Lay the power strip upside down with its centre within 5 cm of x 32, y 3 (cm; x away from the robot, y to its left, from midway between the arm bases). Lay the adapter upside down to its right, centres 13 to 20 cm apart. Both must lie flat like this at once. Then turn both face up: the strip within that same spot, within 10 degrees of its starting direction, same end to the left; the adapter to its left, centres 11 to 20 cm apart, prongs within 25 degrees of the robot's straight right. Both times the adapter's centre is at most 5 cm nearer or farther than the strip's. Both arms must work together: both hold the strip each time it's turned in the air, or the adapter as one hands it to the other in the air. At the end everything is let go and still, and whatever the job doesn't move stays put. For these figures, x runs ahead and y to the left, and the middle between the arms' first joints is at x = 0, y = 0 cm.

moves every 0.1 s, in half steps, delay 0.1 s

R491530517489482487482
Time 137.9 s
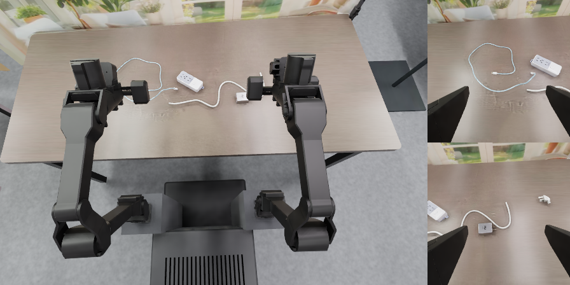C570 R546641351503564577600495500086 L432647346497565576600503501086

R480564533478466474482
R471586546466438464493
R469594550459420457509
R469590548460408461500
R469586544462402467500
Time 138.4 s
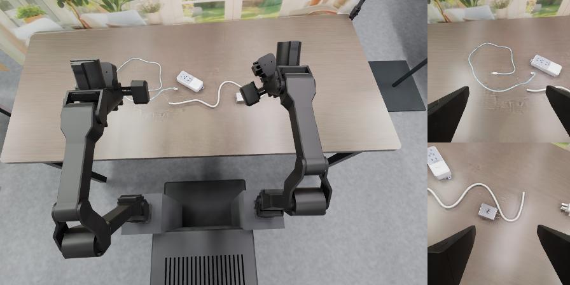C570 R539662361489584553579476556069 L432647346497565576600503501086

R471586546467400482500
R471590548469396488500
R469590546476404498500
R469588544482412507500
R476576532487438511500
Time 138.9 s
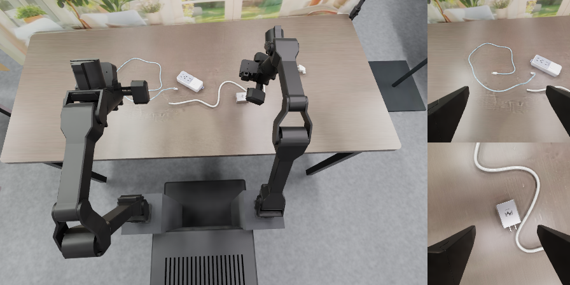C570 R533685371466594510509493599069 L432647346497565576600503501086

R483566517491458509500
R492536505498482504500
R498510502500494502500
hold
hold
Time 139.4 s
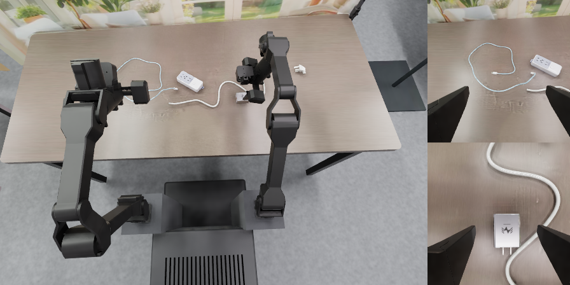C570 R531693373461592499490497599069 L432647346497565576600503501086

hold
hold
hold
R494522504
R490546503
R488558503
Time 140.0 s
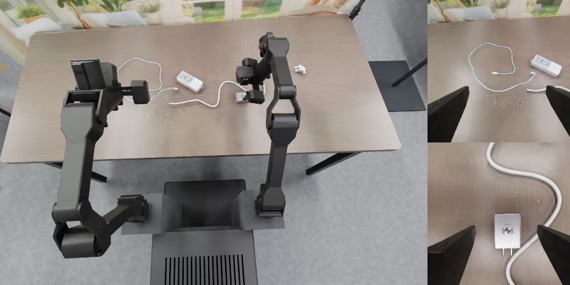C570 R530697373461592499490497599069 L432647346497565576600503501086

R488558501
R492544501
R494534500
R498518500500500500460
R498506500500500500460
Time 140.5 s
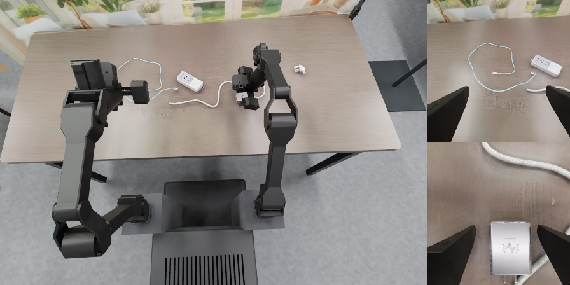C570 R528707373461592499490497599055 L432647346497565576600503501086

R500500500500500500470
R500500500500500500486
R500500500500500500487
R500500500500500500487
R500466498500502500490
R500430498500506500490
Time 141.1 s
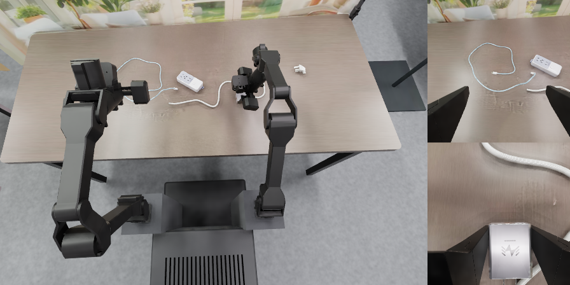C570 R528706374461592499490497599038 L432647346497565576600503501086

R489410489496542504490 L530510498507494478482
R477406478492576505490 L560520498517486457482
R466426468485590513490 L582530497523480429493
R460440465485590517490 L588530496526480409509
R462452463484586523490 L584528495521484399500
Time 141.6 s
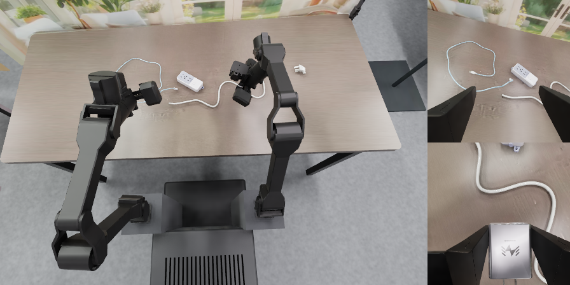C570 R522686368460591515546506589038 L447652346512552585591461511069

R460454465484586529490 L580526495515490397500
R462456465482584533490 L576522495507498396500
R462458465480584537490 L575522493501504394500
R462458463479580541490 L575520493495512395500
R462456463479576545490 L577522493489518397500
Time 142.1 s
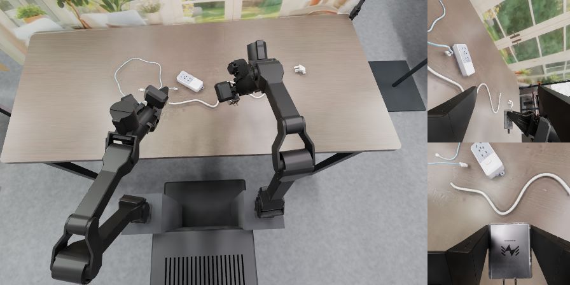C570 R511674361455583534588535532038 L468657345543521588525404511069

R460456463477572549490 L573522493484522407500
R458456461475570552490 L575522491480528414500
R460456461475558552490 L571522493479528428500
R460456461475550550490 L567520494480528441500
R464462466479534539490 L557518494485522455500
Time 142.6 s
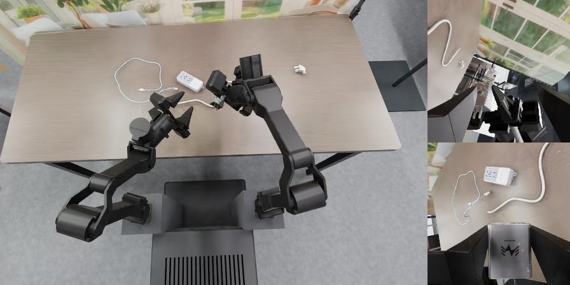C570 R502663353446570546568569475038 L485661344565496576462412528069

R468466470484524531490 L550516495486518465500
R485482483493512518490 L530510496491510481500
R494494494498506506490 L510502501496504494500
hold
hold
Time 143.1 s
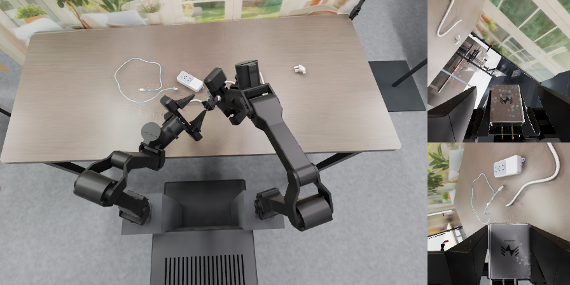C570 R498658349443566549554575462038 L491663343570490571451421536069

hold
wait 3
R479514509500498504490 L500498500
R459530517500496506490 L504498498
R455538517498496506490 L502498500
R463532516
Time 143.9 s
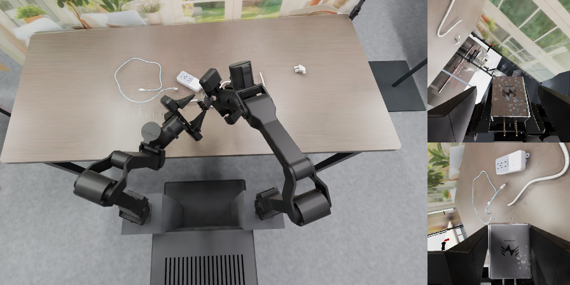C570 R492663351440564547553577463038 L492662343570490570451421537069

R481516509 L500498500502500498460
R494506504 L500500500502500498460
L500500500500500500470
L500502500500500500485
L500500500500500500486
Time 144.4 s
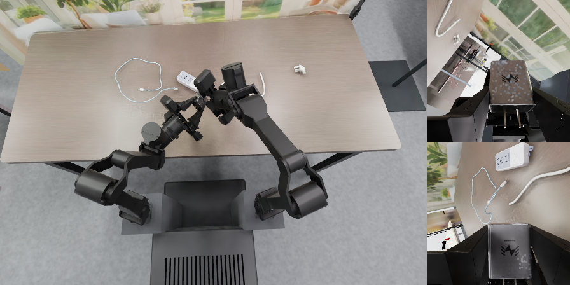C570 R489665352440564547552576462038 L491662343570489571451421536039

L500500500500500500486
R502502500500500502531
R502500500500500502531
R500500500500500500524
hold
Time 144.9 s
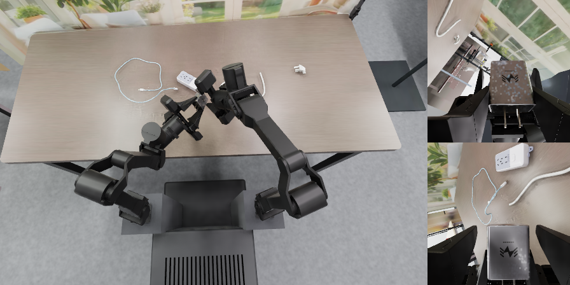C570 R489665353439564547552577463070 L491662343570489571451421536039

R535472488504498494500
R572448479507498486500
R566476538526478466500 L524520496505498510490
R542520601541458449500 L551538493509496521490
R528542626550442439500 L569548490523492550490
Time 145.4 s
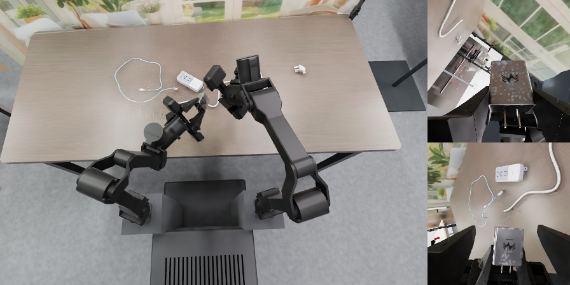C570 R500661359446568549571568483069 L496666342570492571456416534039

R522542620550434439500 L571550493535488574490
R519542615548428437500 L565548492542492589490
R517544615548428437500 L557542494542498591490
R517544615544432443500 L548538495542504591490
R515546613536438446500 L549538493540510591490
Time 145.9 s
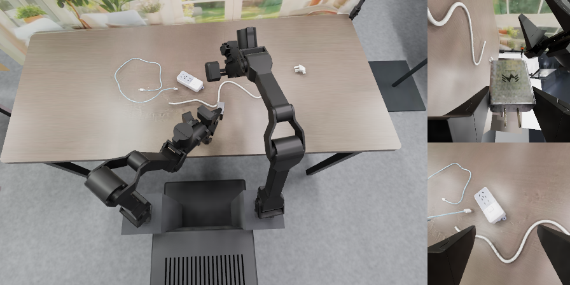C570 R505674388454575547583518553069 L512680340565518574525403502039

R510536589524456464500 L546536495540516589490
R508524567516472477500 L546534495540520589490
R504514534507488490500 L545538493538522589490
R501504512502496496500 L544538495538526589490
L544546495536528587490
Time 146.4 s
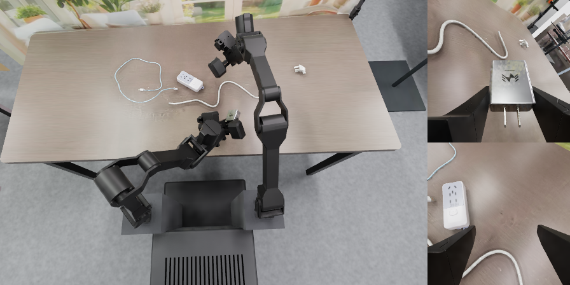C570 R507680402457578546570496572069 L522692338556542572581453464039

L544550495535530582490
L526558498526524562490
L512566501517518541490
L500560502507508518490
L500548502504502506490
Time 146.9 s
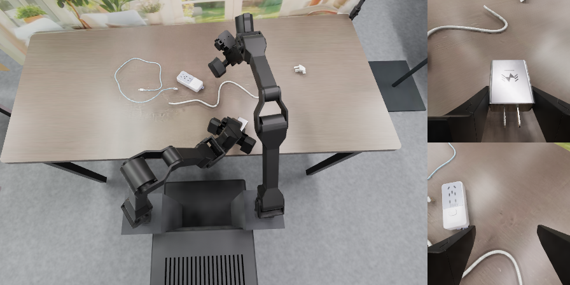C570 R507680402458578546570496571068 L526707338547554570582502443039

L500524500
L502506500
hold
hold
hold
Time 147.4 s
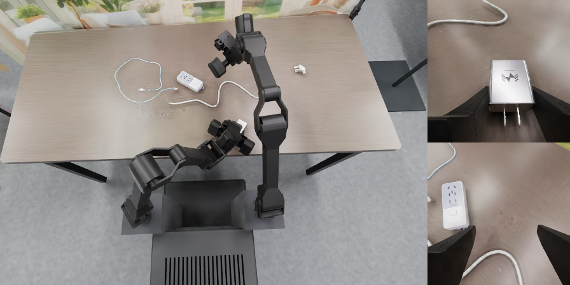C570 R507680402458578545570496571068 L526710338547553571582502443039

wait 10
L500500498500500500530
L498500500500500500530
L500502500500500500524
hold
L493470486
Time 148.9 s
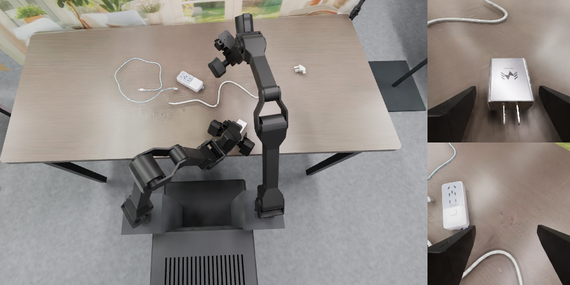C570 R507680402458578545570496571068 L526710338547553571582502443068

L484436475
L449416483489490489500
L420414499477478480500
L395426519468466470500
L384438531464460464500
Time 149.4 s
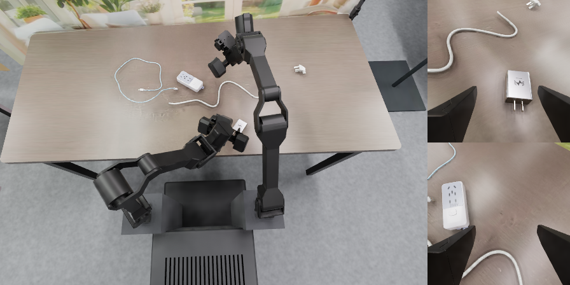C570 R507680402458578545570496571068 L513691336544557570589486456068

L377444538461454455508
L377444540459452451508
R473508488500496500508 L379444540459450447506
R447514479500492500508 L377444542459446445500
R416528464500484500505 L377448542463448446500
